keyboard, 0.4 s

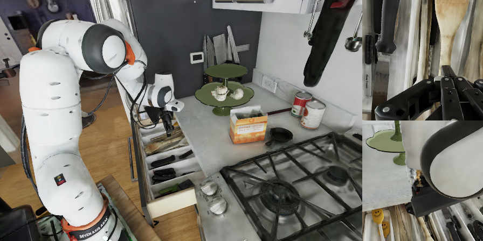R -137 630 802, -8 100 -4, -39 1 92, 1. Camera 584, -6 56 83, 99 11 0

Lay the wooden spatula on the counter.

> a1 f8 w2 i2 l2 z32
